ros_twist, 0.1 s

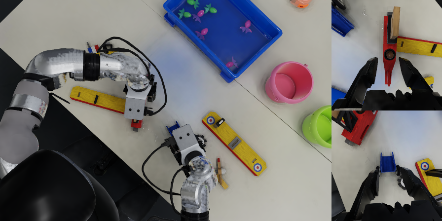R 245 -83 51, 21 55 -81, 93 -38 -1, 49. L 258 77 59, -18 -11 -98, -53 85 0, 45. Camera 192 -68 905, 10 8 -99, 65 -76 0

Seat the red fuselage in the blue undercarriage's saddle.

right_twist: {linear: {x: 0.002, y: 0.016, z: -0.023}, angular: {x: 0.00, y: 0.00, z: 0.00}}
right_gripper: {position: 0.049}
left_twist: {linear: {x: -0.008, y: 0.006, z: -0.037}, angular: {x: 0.02, y: 0.02, z: 0.03}}
left_gripper: {position: 0.044}
